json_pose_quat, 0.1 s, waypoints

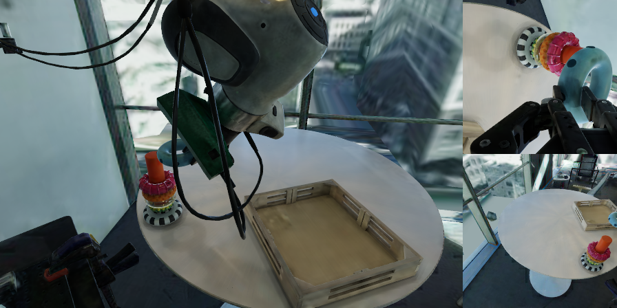R 437 -4 239, -9 67 -73, -14 72 68, 26. Camera 206 -425 495, 55 69 -48, 78 -63 -1
{"arm": {"position": [0.437, -0.004, 0.239], "rotation": [0.018, 0.083, -0.928, -0.364], "gripper": 0.026}}

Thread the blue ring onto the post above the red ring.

{"arm": {"position": [0.416, 0.054, 0.242], "rotation": [0.037, 0.081, -0.930, -0.358], "gripper": 0.013}}
